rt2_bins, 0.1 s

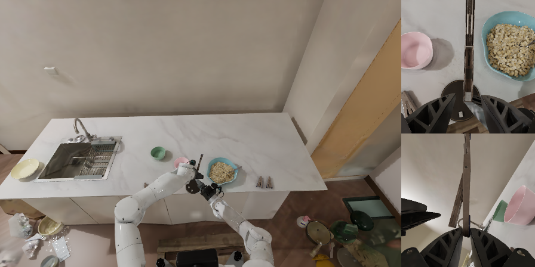R 604 -14 128, 77 60 24, 41 -17 -89, 7. L 603 -6 181, 49 -21 -85, -38 -93 1, 29. Camera -65 -10 1250, 69 -4 -72, -8 -100 -2

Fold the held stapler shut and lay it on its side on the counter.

0 128 128 128 128 128 128 255 128 128 127 128 129 128 150
